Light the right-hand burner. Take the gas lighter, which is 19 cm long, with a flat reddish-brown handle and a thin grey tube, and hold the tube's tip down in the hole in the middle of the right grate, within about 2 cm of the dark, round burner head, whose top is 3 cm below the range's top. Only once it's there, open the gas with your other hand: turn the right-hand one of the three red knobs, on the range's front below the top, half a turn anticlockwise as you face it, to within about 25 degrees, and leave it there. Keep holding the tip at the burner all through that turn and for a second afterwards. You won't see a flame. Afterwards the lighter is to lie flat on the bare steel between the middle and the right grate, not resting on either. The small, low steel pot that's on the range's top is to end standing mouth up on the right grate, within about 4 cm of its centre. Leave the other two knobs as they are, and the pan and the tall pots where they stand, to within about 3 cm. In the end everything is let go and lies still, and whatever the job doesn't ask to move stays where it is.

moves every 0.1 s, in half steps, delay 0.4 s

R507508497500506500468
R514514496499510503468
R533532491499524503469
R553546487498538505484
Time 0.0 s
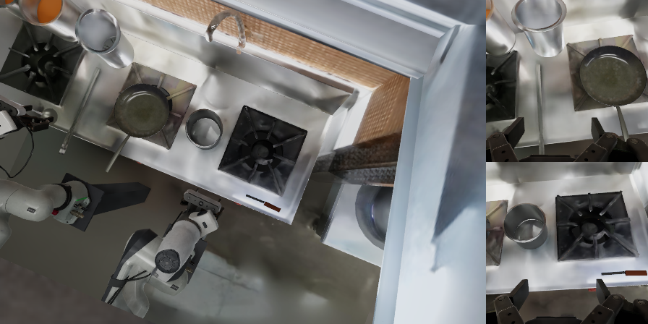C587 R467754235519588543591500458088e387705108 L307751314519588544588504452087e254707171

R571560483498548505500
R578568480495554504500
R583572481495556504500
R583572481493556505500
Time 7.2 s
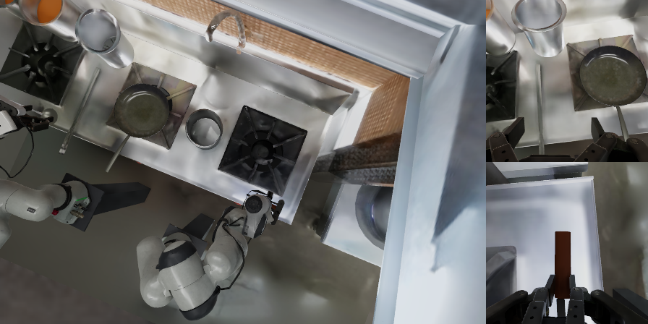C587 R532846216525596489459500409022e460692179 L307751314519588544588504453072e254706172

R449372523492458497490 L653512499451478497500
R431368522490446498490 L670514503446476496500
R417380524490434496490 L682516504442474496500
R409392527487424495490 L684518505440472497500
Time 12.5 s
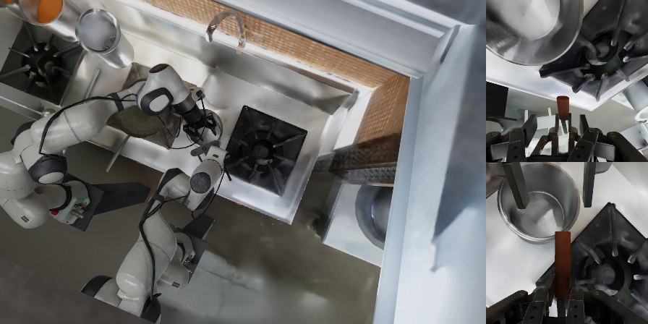C587 R474797276510594533591478536022e419677165 L463784294540575446591477536059e333715272

hold
hold
hold
hold
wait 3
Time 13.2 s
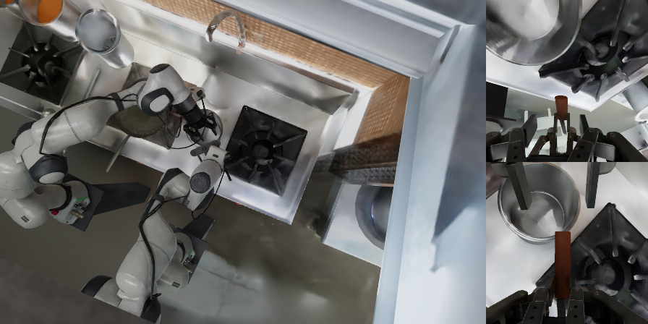C587 R474797276510594533591478536022e419677165 L463784294540575447591477536059e334716272

hold
L501506493498500501490
L505512487498500501490
L515530474500500500490
L523540467
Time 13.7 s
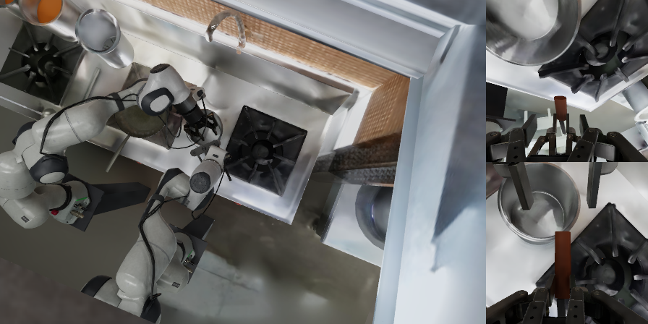C587 R474797276510594533591478536022e419677165 L464784294540575447591477536059e334716272

L523538471
L522538474
L518532480
L515528483
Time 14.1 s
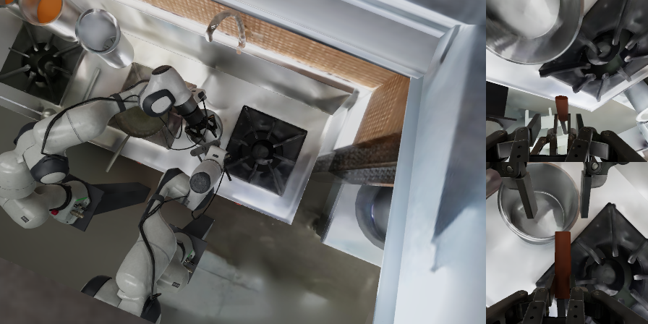C587 R474797276510594533591478536022e419677165 L464786292539575446591478535050e335717272

L510522487
L509520490502496499492
L507518491502496499492
L507518491502496499492
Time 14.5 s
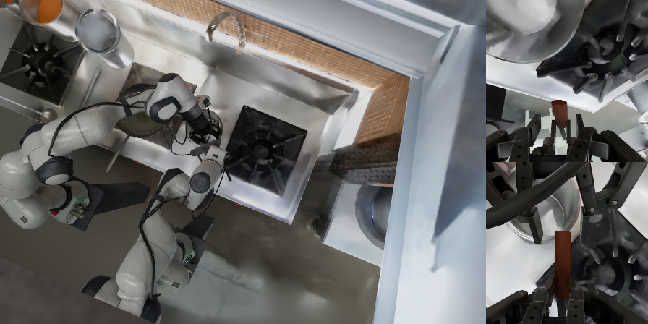C587 R474797276510594533591478536022e419677165 L468792287538575446591478535050e337719271

L507520491
L505520491
L503518492
L502514495
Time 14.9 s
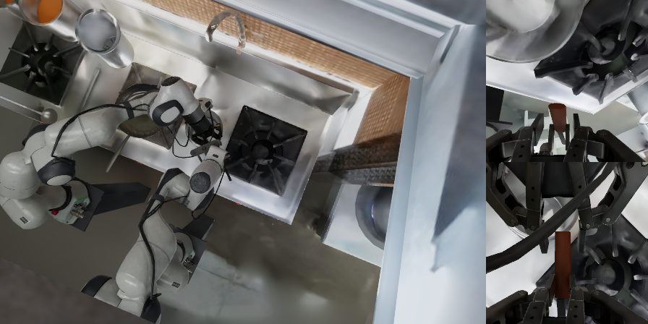C587 R474797276510594533591478536022e419677165 L470794285539575446591478535042e338720270

L499508498
L497506499502498499460
L498504501502498499460
L498504501502498499460
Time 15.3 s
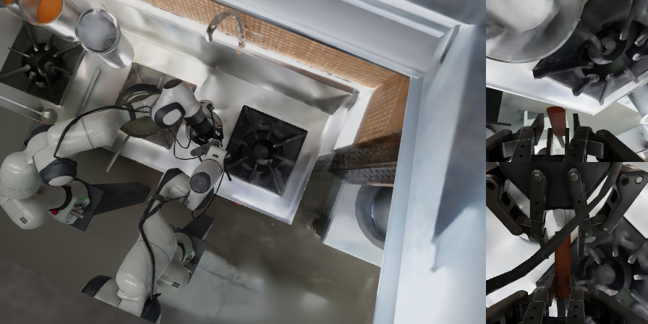C587 R474797276510594533591478536022e419677165 L471796284539575446591478535042e339721270

L498504501502498499474
L498504501502498499477
L498504501502498499477
L498504501502498499477
